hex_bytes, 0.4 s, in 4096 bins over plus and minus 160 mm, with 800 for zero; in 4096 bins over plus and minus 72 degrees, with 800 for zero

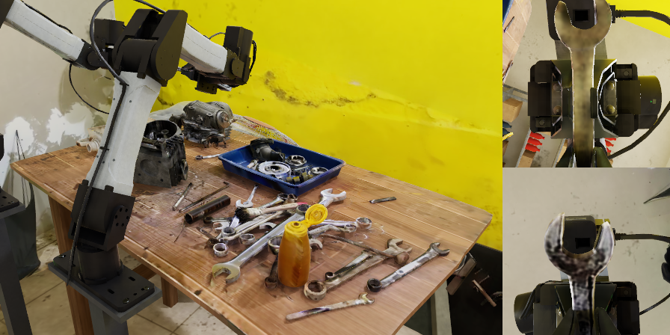R -166 211 1135, -76 10 64, -16 93 -33, 10. L -203 201 1124, 97 8 -23, 16 -93 33, 10. Camera 463, 0 39 92, 100 -1 0

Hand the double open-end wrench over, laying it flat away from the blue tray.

8057FB8027FF7FE7F9B6C80B7EB8028088007F3FFF
